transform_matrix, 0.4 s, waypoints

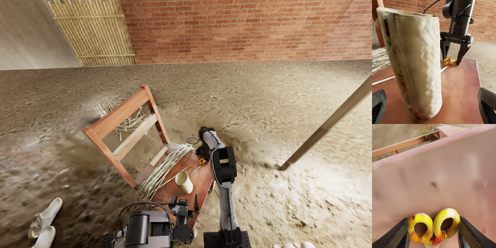R 417 -174 10, -15 5 -99, -67 -74 6, 51. L 185 -53 80, 98 -18 -5, -17 -98 14, 98. Camera -53 -64 881, 68 0 -74, -3 -100 -2
right matrix: 0.725 -0.672 -0.151 0.417 -0.673 -0.738 0.052 -0.174 -0.147 0.064 -0.987 0.010; gripper: 0.051
left matrix: 0.075 -0.167 0.983 0.185 0.130 -0.976 -0.176 -0.053 0.989 0.141 -0.052 0.080; gripper: 0.098

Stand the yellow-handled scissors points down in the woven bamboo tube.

right matrix: 0.882 -0.435 0.181 0.422 -0.454 -0.887 0.081 -0.172 0.125 -0.154 -0.980 0.139; gripper: 0.046
left matrix: 0.075 -0.168 0.983 0.185 0.133 -0.975 -0.177 -0.053 0.988 0.144 -0.051 0.081
